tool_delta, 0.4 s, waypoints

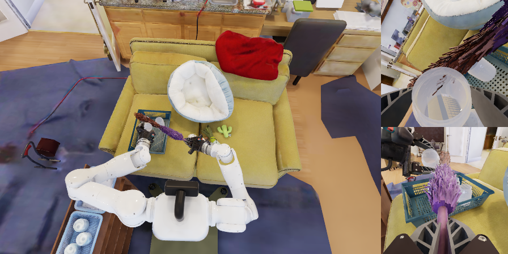R -39 1199 574, -80 37 47, 51 0 86, 5. L -292 1185 672, -2 40 92, 56 77 -32, 64. Camera 1403, 0 87 49, 100 0 0

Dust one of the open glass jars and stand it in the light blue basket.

R501494500500500500495 L500500500500500500459
